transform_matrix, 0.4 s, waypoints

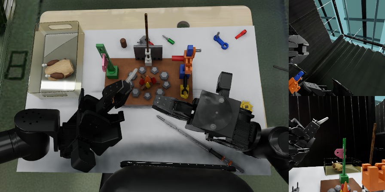R 305 12 196, 31 95 1, 2 0 -100, 18. L 324 94 262, 50 -72 49, -27 -66 -70, 12. Camera 137 8 821, 29 6 -96, 1 -100 -6
right matrix: 0.952 0.015 0.307 0.305 -0.307 0.003 0.952 0.012 0.013 -1.000 0.007 0.196; gripper: 0.018
left matrix: -0.825 -0.267 0.499 0.324 -0.218 -0.663 -0.716 0.094 0.522 -0.699 0.489 0.262; gripper: 0.012

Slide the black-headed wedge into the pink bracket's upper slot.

right matrix: 0.952 0.016 0.305 0.304 -0.305 0.000 0.952 0.012 0.015 -1.000 0.005 0.195
left matrix: -0.547 -0.235 0.804 0.354 -0.115 -0.930 -0.350 0.127 0.830 -0.283 0.481 0.244; gripper: 0.000
